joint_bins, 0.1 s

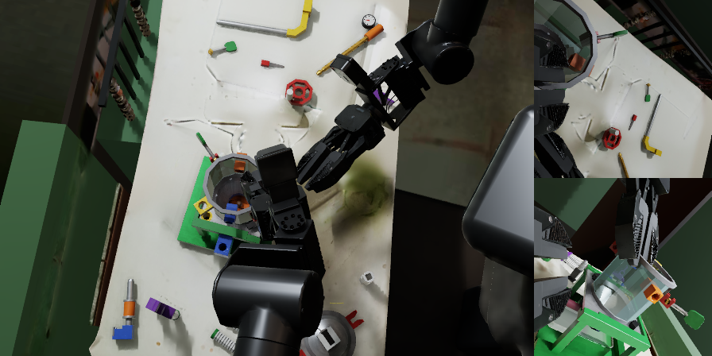R joints 102 -113 -29 -119 -96 -47 23, 308 -107 131, 50 85 -17, 54 -46 -70, 20. L joints -86 39 -99 -124 100 31 34, 385 -80 192, 38 -59 -71, -84 -54 0, 8. Camera 304 198 1105, 8 -29 -96, -97 -26 0

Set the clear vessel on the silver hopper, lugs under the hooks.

128 128 128 128 128 128 128 66 127 129 128 128 125 129 123 0
